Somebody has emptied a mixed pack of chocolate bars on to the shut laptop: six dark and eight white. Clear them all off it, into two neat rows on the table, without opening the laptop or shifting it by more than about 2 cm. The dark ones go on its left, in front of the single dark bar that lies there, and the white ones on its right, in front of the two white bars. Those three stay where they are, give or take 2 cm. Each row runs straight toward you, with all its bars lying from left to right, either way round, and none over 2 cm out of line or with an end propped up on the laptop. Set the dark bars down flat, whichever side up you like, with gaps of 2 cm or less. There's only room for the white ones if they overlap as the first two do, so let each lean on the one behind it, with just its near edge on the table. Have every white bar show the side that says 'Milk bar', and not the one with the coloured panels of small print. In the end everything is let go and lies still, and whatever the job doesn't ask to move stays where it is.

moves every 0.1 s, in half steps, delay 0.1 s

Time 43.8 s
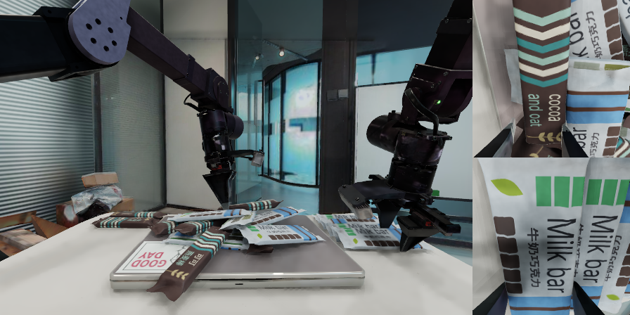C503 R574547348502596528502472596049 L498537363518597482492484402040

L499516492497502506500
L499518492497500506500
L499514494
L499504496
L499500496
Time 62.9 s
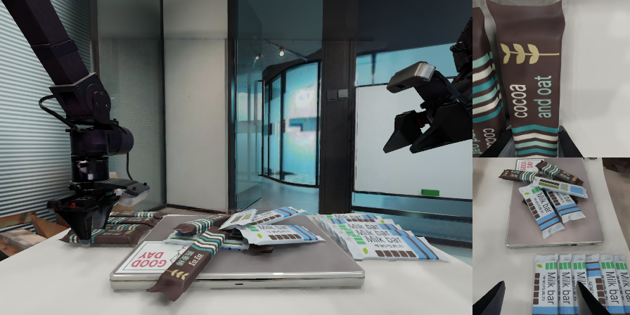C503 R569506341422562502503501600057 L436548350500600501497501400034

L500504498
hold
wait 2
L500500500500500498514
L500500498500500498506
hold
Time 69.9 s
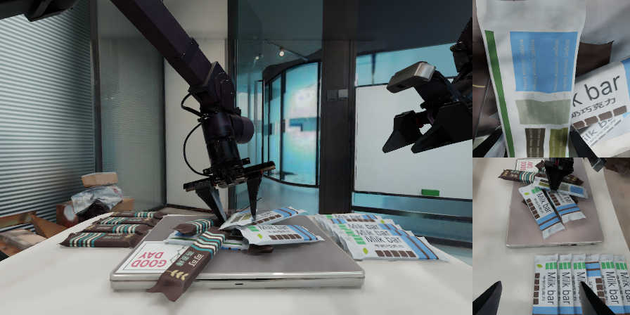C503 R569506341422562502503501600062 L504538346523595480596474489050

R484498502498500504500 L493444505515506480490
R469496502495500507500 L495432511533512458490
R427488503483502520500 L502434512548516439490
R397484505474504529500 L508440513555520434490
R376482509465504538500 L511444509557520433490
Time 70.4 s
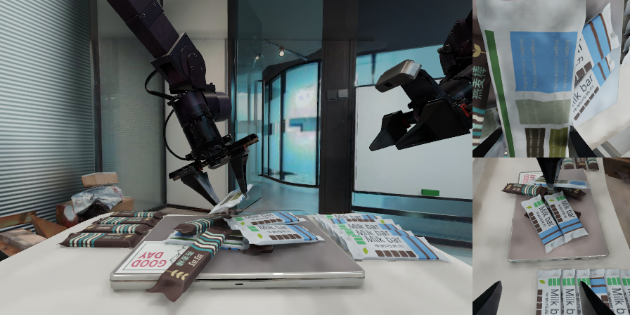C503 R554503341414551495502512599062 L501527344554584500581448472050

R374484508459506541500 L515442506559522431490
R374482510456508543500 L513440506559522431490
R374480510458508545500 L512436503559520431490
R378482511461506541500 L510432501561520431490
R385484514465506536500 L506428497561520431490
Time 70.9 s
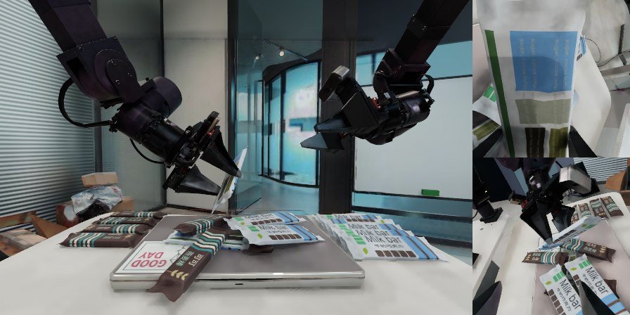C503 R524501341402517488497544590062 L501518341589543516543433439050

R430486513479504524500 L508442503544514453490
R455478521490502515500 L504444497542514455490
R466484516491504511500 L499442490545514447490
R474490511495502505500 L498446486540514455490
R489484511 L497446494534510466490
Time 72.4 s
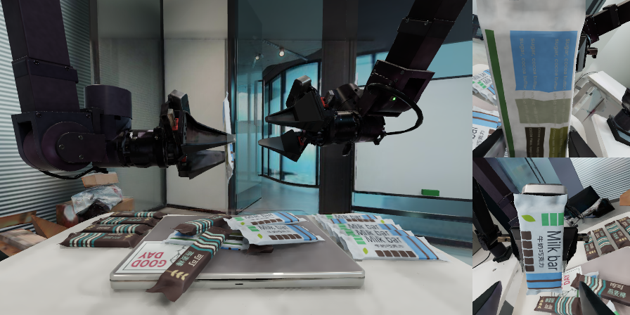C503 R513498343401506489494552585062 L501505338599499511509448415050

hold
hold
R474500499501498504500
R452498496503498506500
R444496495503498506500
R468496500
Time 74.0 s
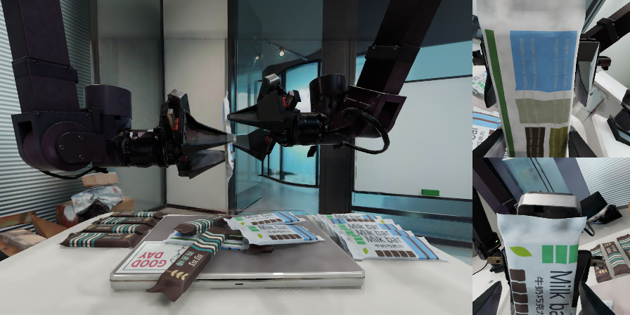C503 R498497342401501487489550586062 L501505338599499511509449415050

R498504502
R498506502
R498506502
R498506502
R498504502
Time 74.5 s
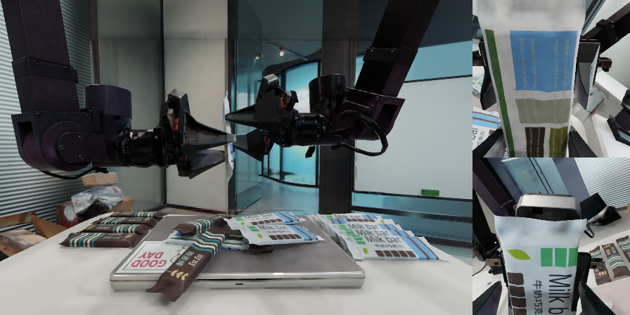C503 R497498342401501488490550586062 L501505338599499511509449415050

hold
hold
hold
R500500500500500500460
R500500500500500500460
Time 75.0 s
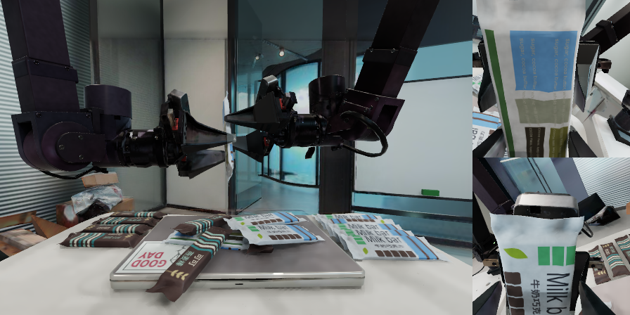C503 R497498342401501488490550586050 L501505338599499512509449415050

R500500500500500500460
R500500500500500500460
R500500500500500500460
hold
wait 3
L500500500500500500514
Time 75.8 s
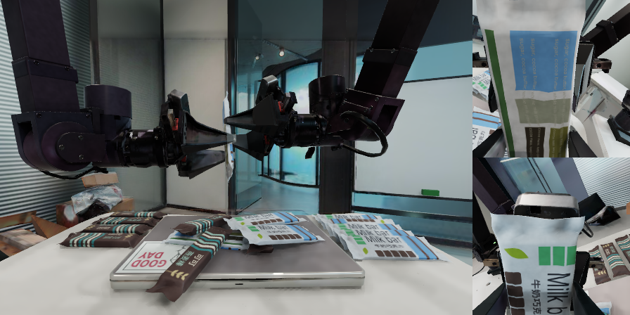C503 R497498342401501488490550586050 L501505338599499512509449415050

L500500500500500500513
L500500500500500500511
hold
hold
hold
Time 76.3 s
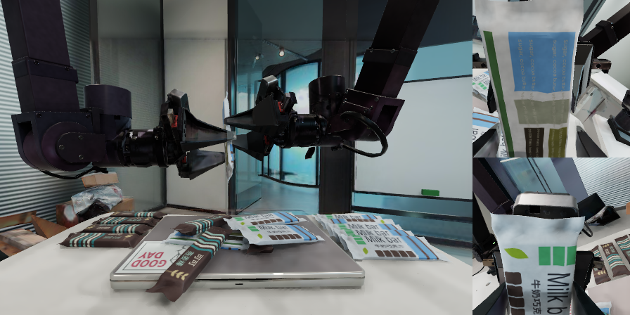C503 R497498342401502488490550586050 L501505338599499512509449415062

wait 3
R518500502 L482502498
R534500504 L464502496
R551514508508500485490 L449504492493492521500
R553512495513498477490 L467498492495494522500
R571524481519496464490 L465512492488488535500
R555526477513494473490 L475520493487490527500
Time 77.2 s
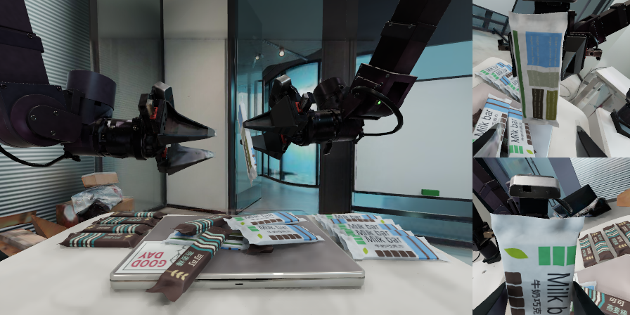C503 R509501343402518489498545589049 L492505337597514518522447418062

R567540466517494460490 L482530486485486542500
R577544465527494447490 L489544476478480560500
R589548465530494437490 L492548471475476571500
R589546469530494435490 L492556471471474575500
R584548470530494435490 L492554471470472577500
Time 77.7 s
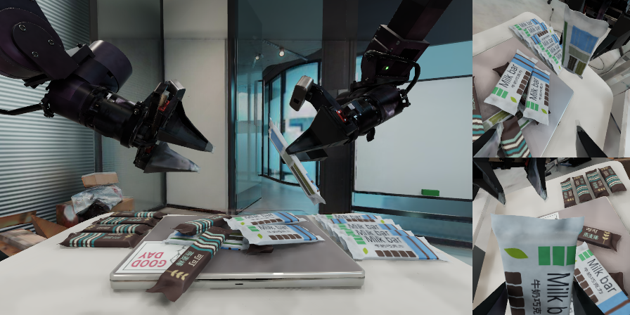C503 R526511337418557493510526596049 L491512333579556526555453431062

R584548470528494435490 L490548470472470577500
R584546474528496435490 L488546470472470575500
R586548476528496435490 L486548470472468575500
R587550479530498435490 L486548468473468573500
R587552479530496435490 L486544466475468573500
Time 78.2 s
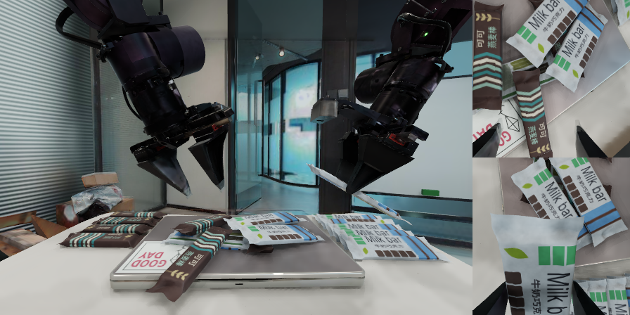C503 R546523330459591509513496599049 L492522326528594521586485452062

R589558483530498435490 L483534472481474554500
R591564485530498437490 L481522475487482539500
R567550492522498452490 L485508488494488519500
R542534501516498470490 L491500495499494510500
R517514508510498487490 L494498499
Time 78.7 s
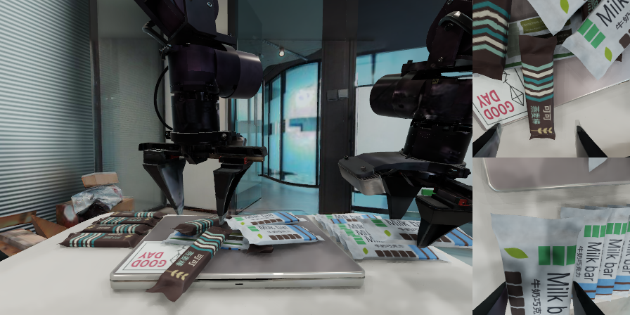C503 R563535326499596526504474596049 L490528322501599514592505462062

R508506503503498494490 L496498500
L496498500
L496498500
L496498500
hold
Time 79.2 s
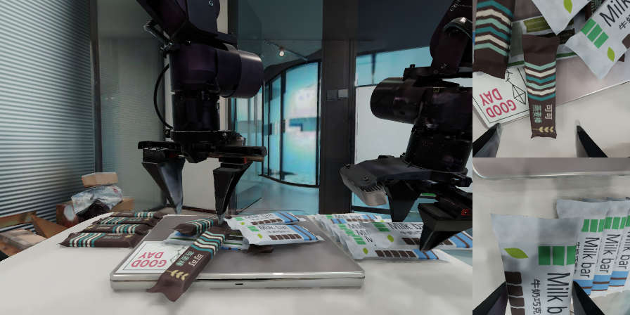C503 R564536326500596528503472596049 L490527322499599514593506463062

hold
hold
hold
hold
hold
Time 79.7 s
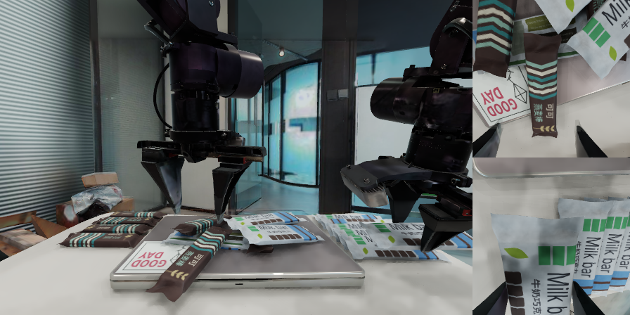C503 R564536326501596528502472596049 L490527322499599514593506463062

hold
R502512518 L500526500500500500484
R502522532 L500546502500500498484
R501522538504500500490 L500554502500500498491
R499512528 L503530504
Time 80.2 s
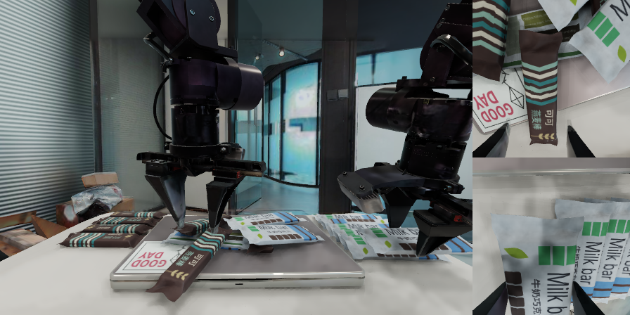C503 R564540330501596527502473596049 L489534322499599514593506463047

R498512516 L503524506
R499518510 L501526506
R499518510 L500528502
R499516508 L502522502
R499514506 L502518502
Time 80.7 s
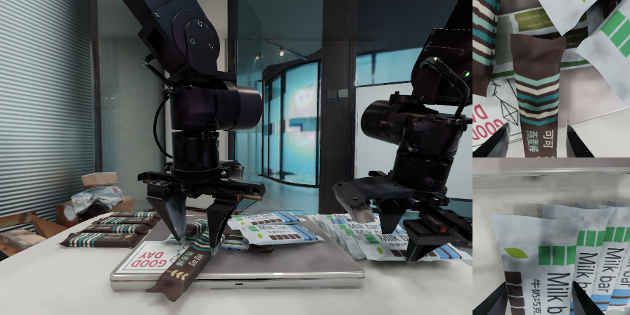C503 R564544332501596528502472596049 L490539323499599514593506464047

R500512504 L502518502
R500512504 L500518502
R500514504 L500518502
R500510504 L500514502
R500504502 L500508500
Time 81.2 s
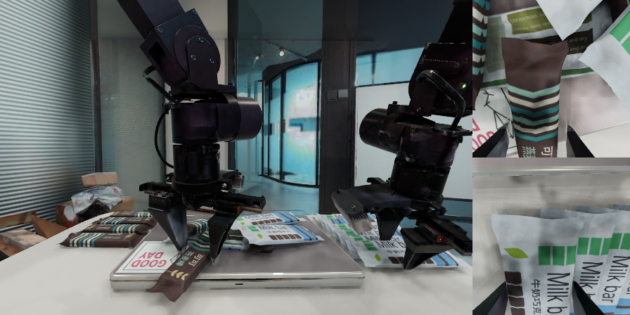C503 R564547333501596528502472596049 L490542324499599514593506464047

hold
hold
hold
hold
hold
hold
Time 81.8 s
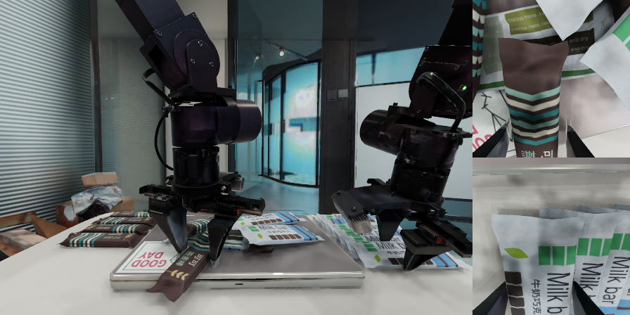C503 R564547333501596528502472596049 L490543324500599514593506463047

hold
hold
R500500500500500500514 L500500500500498500460
R500500500500500500508 L500500500500498500460
R500500500500500500505 L500500500500498500467
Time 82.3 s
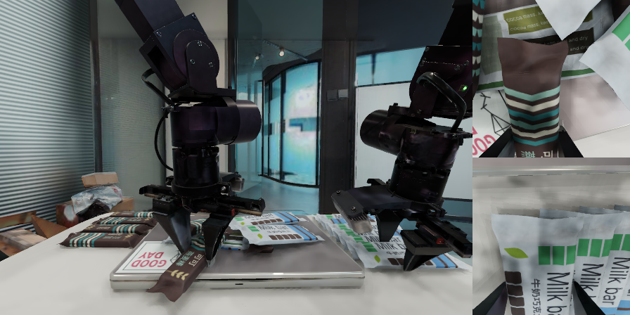C503 R564547333501596528502472596057 L490543323500599514593505463034

L500500500500500500467
L500500500500500500467
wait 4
R501484494
R499468490
R474440495494494499500 L500484500
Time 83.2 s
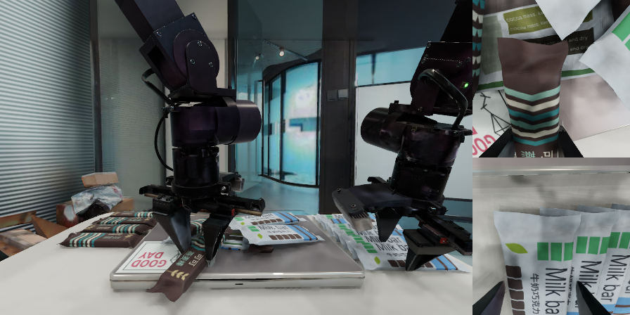C503 R564544333501596529502471596057 L490543323500599514593505463034

R452422500486488496500 L500466498
R419430522480480496500 L471442504498522502490
R401454534475476493500 L442428511496544501490
R392470541471474492500 L409448521494564503490
R392470541471474492500 L396474523491576505490
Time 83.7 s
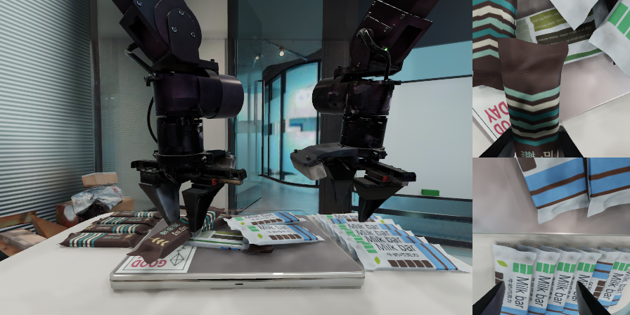C503 R543529342499599516483484597057 L480532326502599512584504445034

R394470541473476493500 L396488523491582505490
R394472539473476493500 L402488524492584503490
R427482523479482493500 L404492524492584503490
R459488507485490494500 L403496522492584503490
R486492496491496495500 L401514522492582501490
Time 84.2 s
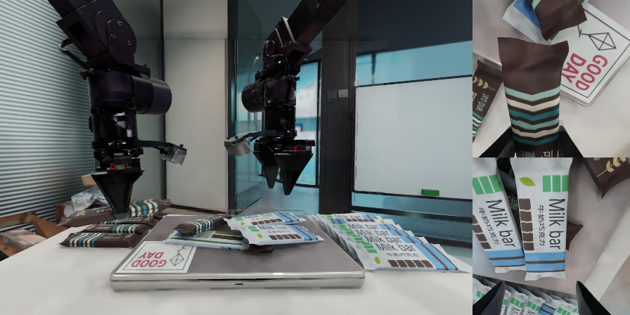C503 R521524352502600500468500595057 L454530333503600502538501408034

R499496496 L401528522492580501490
R501498494 L434538514494562501490
L469538508496542500490
L494520503498524498490
L500506502500510498490
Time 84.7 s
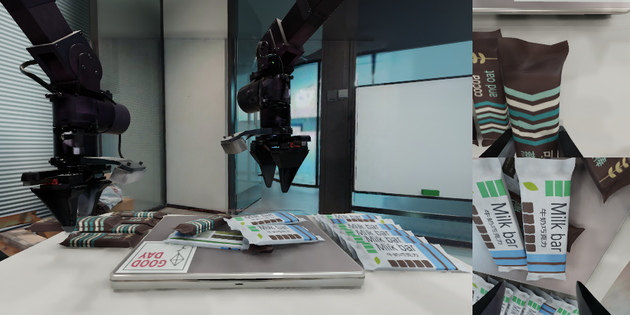C503 R521524352502600499467502595057 L440537336501600497499497400034

hold
hold
hold
hold
R515520508500500502506 L505520509499500496490
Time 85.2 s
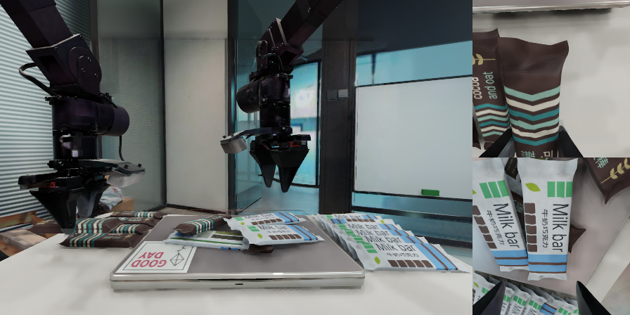C503 R521524352503600498467502594058 L440538336502600497498497400034

R528538516502500502506 L506544519499500494490
R523530513 L504534519
R512528514 L502530512
R507532509 L505532509502502496490
R511538507 L503538504
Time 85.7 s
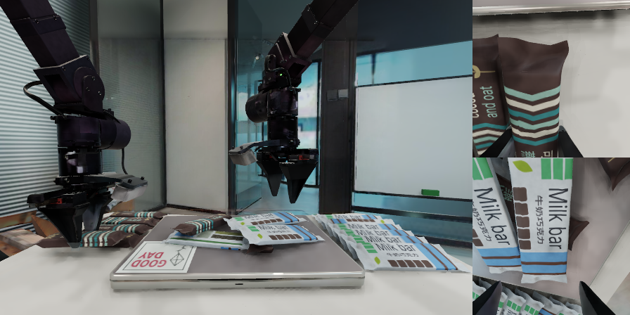C503 R525531354502600499467502595062 L440546338504600496497496400034

R509524505 L502524502
R503518504 L502510502
R500518502
R500520500
R500520500
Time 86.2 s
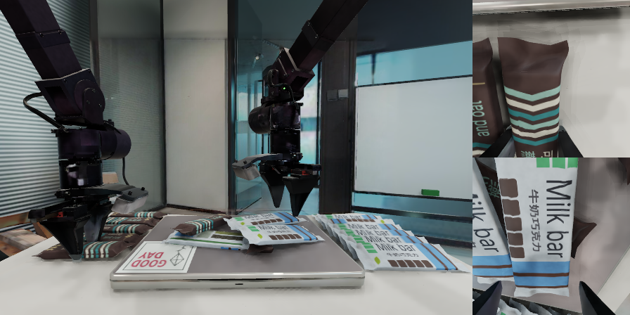C503 R526536355502600499468502595062 L440548339505600496497496400034

R500518500
R500518500
R500518500
R500512500
R500506500
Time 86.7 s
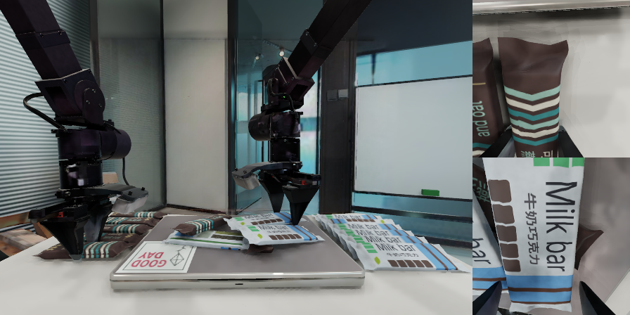C503 R526540355502600499468502595062 L440549339505600496497497400034

hold
hold
hold
R500502500500498502460 L500500500500500498514
R500502500500498502460 L500500500500500498506
R500502500500498502460
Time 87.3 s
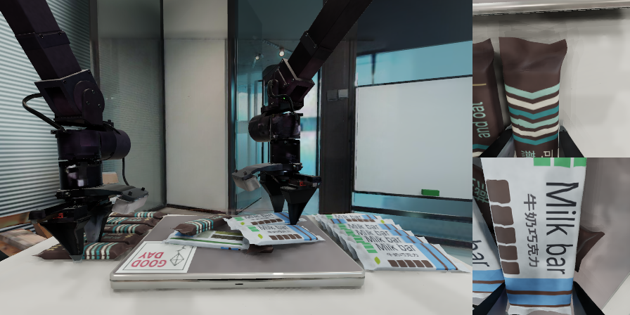C503 R526540355501600499467501594049 L441549339507600497497497400040

R500500500500500500460
R500500500500500500460 L496498498
L496498498
L496498498
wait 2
L496480500
L498462502
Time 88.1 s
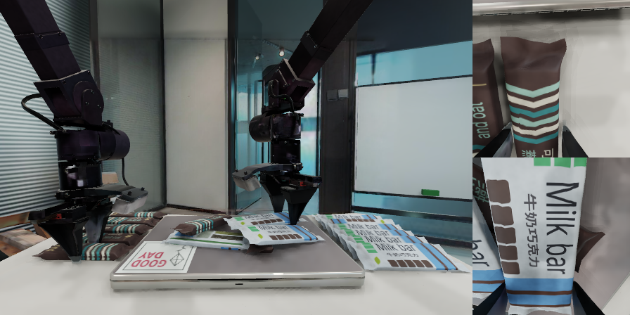C503 R526540355501600499467501594049 L440547338505600496497496400040

R500484500 L529434512498478504500
R500466500 L560416520495454505500
R529444479506506501490 L598428522493432507500
R557426461512512501490 L614452524491420507500
R590446445516520502490 L618472523489414509500
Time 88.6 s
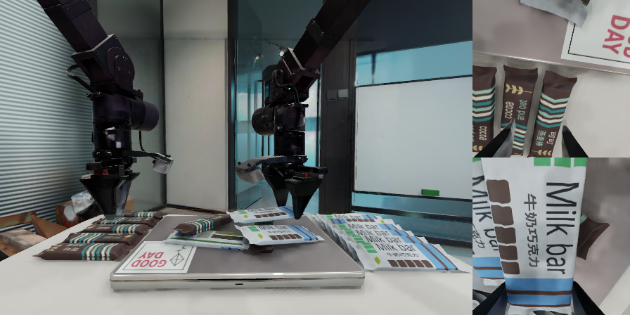C503 R533531348500600502470498595049 L460532345503600495536494407040

R606474439518524502490 L616474523489410511500
R613490433520526500490 L618472525489412511500
R609490435524526501490 L622472525491416511500
R609494437526524503490 L589480515493438507500
R609500437524524503490 L556488503493458505500
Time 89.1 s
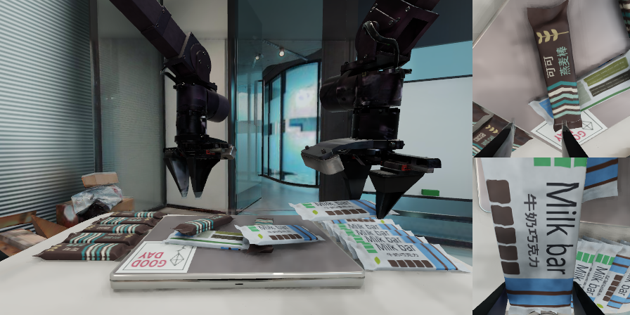C503 R561529328501599516492484598049 L487527352500599490580494440040

R602516440522522501490 L522494501496478503500
R594530443520518502490 L506498501498490502500
R563534467514510502490
R533530490510504501490
R509514507510500501490 L504498502
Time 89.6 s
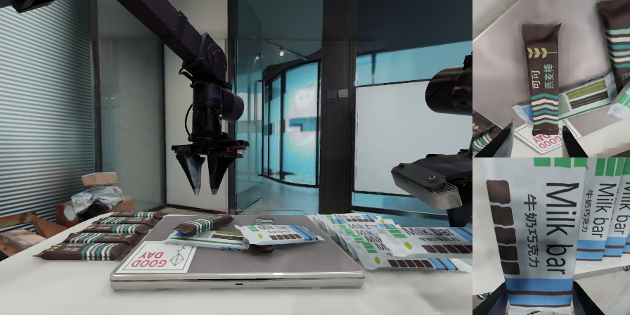C503 R578536317503597525504475597049 L488527352499599488584494445040

R501502506
R499496508
R499496506
R499498506
R499498506
R500498504
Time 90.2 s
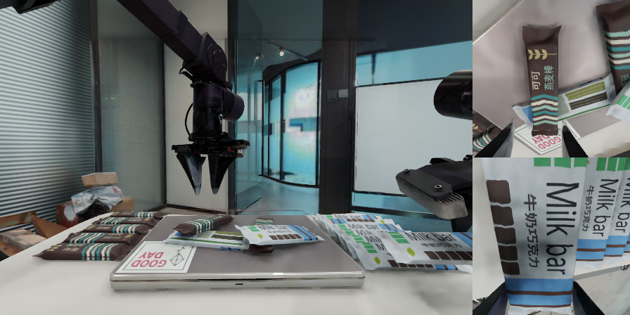C503 R578536317503596527504473596049 L488526352499599489584494446040

hold
hold
R499512522 L502524496500498500507
R499520538 L507544495500498502507
R501522542 L508550497
R501512526 L506530501
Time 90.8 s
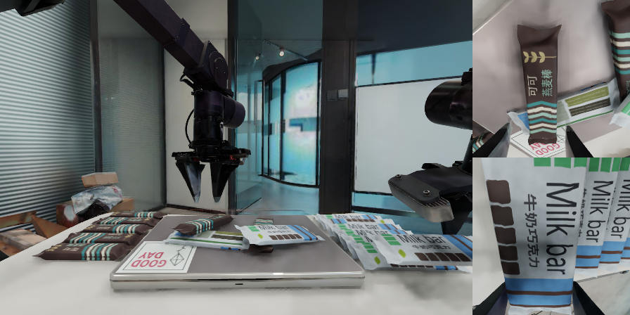C503 R578540323503596527504473596049 L489533351498599487584494447046

R501514512 L502524502
R499520508 L500524500
R499522506 L498526500
R500518504 L500522500500500502500
R500514502 L500520500
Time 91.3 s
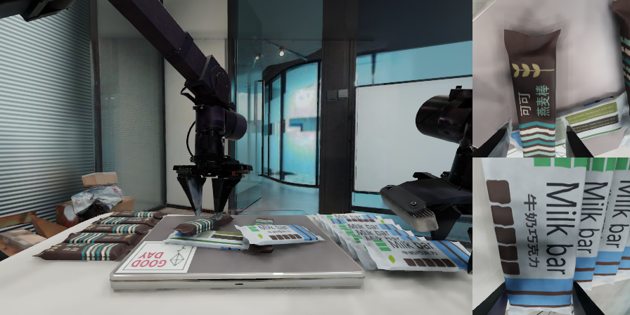C503 R578544325503596528504472596049 L489538351498599487585495447046

R502514502 L498518500
R502516502 L500516502
R500516502 L498518500
R500512500 L498514500
R500506498 L498508502
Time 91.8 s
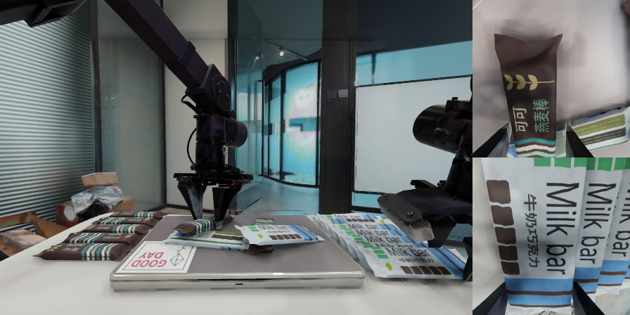C503 R578546326503596528504472596049 L489541350498599487585495447046

R499502496
R499502496
R500502496
R500502496
R500502496
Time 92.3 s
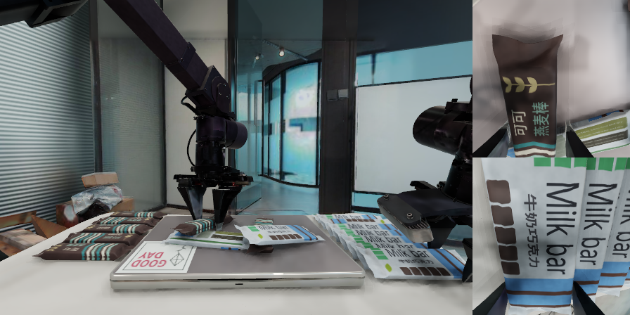C503 R578547326503596528504472596049 L489542350498599487585495447046

hold
hold
hold
hold
R500500500500498500514 L500500500500500502460
R500500500500498500508 L500500500500500502460
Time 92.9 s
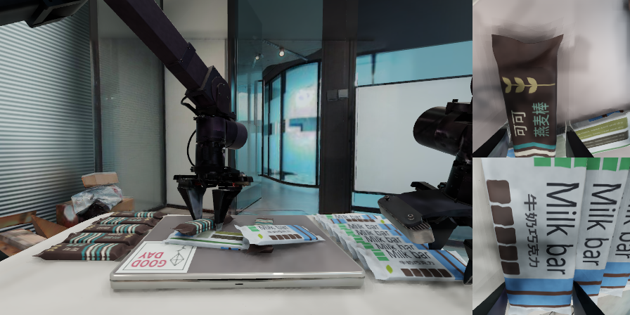C503 R578547326503596527503473596050 L489542350498599487585495447034

R500500500500500500505 L500498500500500500468
L500498498500500500468
L500498500500500500468
L500498500
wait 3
R499482494
R499464490
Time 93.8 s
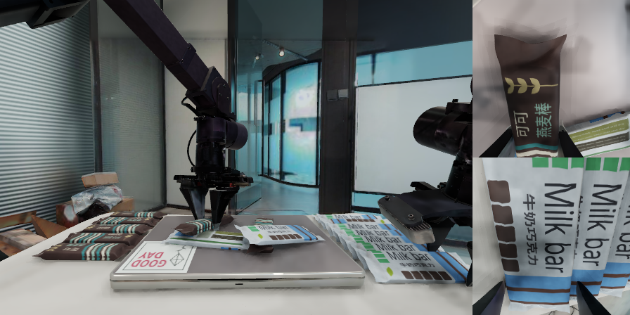C503 R578545326503596528503472596057 L489542350498599487585495447034

R465442492494488501500 L500484500
R430426493489478505500 L502468502
R392438509485470508500 L477446491502516498490
R371462516479466509500 L450430480504530497490
R358476523478462511500 L418446464505550495490
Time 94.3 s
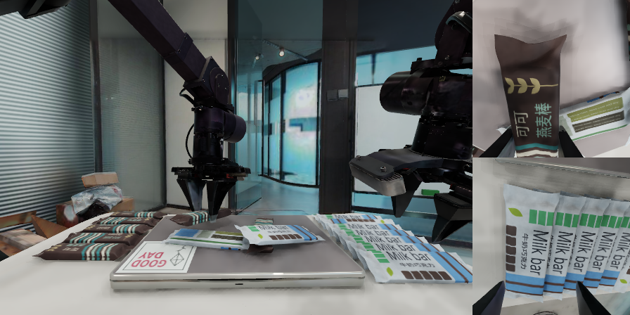C503 R559532329494598521484478596057 L485534347497599487580495441034

R360478527480460512500 L397474457507562493490
R364478527481462510500 L389494452507570493490
R366480526483466508500 L395496457509574491490
R404486514487476504500 L399498457509574491490
R441490507490486503500 L397502457509576491490
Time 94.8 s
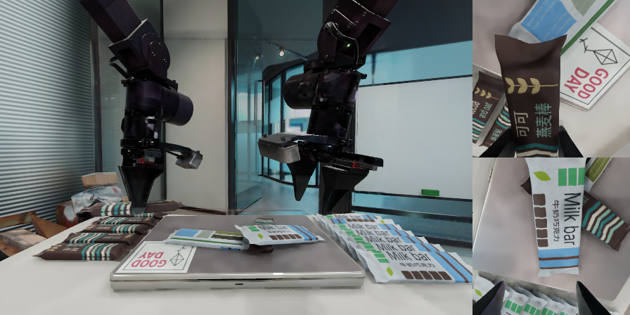C503 R527527337482598506459487590057 L458530333496600491542494409034

R478496499494494501500 L402520458509570491490
R494498497 L408536462509566493490
R499498496 L442540479507548495490
R499498496 L470536496507532495490
R499498496 L493520507507516495490
